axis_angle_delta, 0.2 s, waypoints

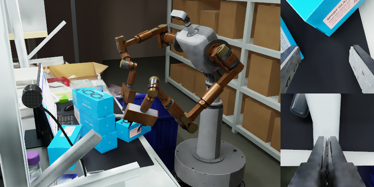R 500 52 558, 26 0 -96, -2 -100 0, 0. L 547 391 597, 15 -52 -84, -92 24 -31, 40. Camera 979 1677 1279, -32 -88 -34, -94 34 0

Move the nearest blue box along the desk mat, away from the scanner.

right position: 0.0 0.0 0.0; gripper: 0.0
left position: 1.1 -0.8 0.4; rotation: -0.25 -0.50 -0.83 12.1; gripper: 4.0
